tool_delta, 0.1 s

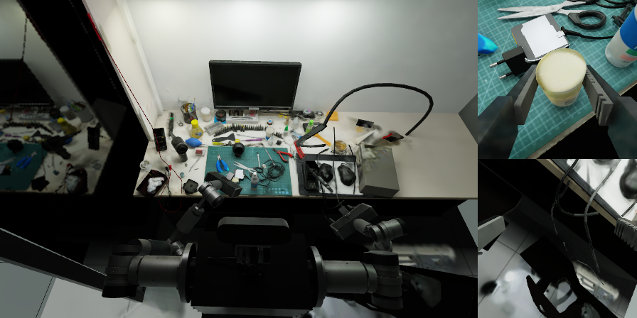R 432 1069 446, 1 82 57, 82 -34 47, 92. L -33 1132 647, 38 76 53, 82 -1 -58, 35. Camera 1200, -1 82 57, 100 1 0

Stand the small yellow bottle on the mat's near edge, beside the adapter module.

R500500500500500500500 L499500502500500500465
